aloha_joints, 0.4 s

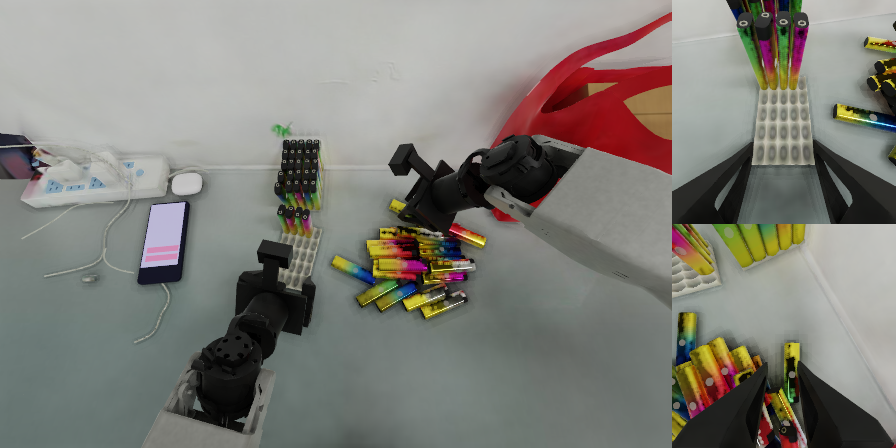R joints -31 -40 58 93 -25 -47 26, 552 -79 38, 23 44 -87, 87 -49 -1, 36. L joints -25 8 -11 -113 2 41 -1, 431 134 13, 70 -15 -70, -22 -97 -1, 69. Camera 287 50 532, 43 0 -90, -1 -100 -1
[-0.433, 0.136, -0.190, -1.967, 0.042, 0.721, -0.021, 0.76, -0.533, -0.701, 1.015, 1.621, -0.429, -0.822, 0.458, 0.40]

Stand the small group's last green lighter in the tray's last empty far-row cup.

[-0.433, 0.136, -0.190, -1.967, 0.042, 0.721, -0.021, 0.72, -0.532, -0.701, 1.002, 1.622, -0.424, -0.821, 0.454, 0.39]
